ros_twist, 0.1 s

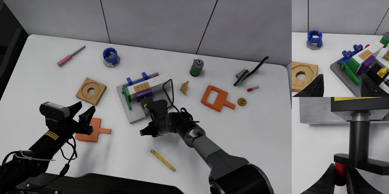R 313 -36 49, 9 35 -93, 49 -83 -26, 13. L 301 179 215, 86 -28 -42, -21 -96 21, 44. Camera 101 -46 870, 38 6 -92, 16 -99 0

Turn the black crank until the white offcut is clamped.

right_twist: {linear: {x: -0.001, y: 0.000, z: -0.004}, angular: {x: 0.00, y: 0.00, z: 0.00}}
right_gripper: {position: 0.000}
left_twist: {linear: {x: 0.000, y: 0.000, z: 0.000}, angular: {x: 0.00, y: 0.00, z: 0.00}}
left_gripper: {position: 0.043}
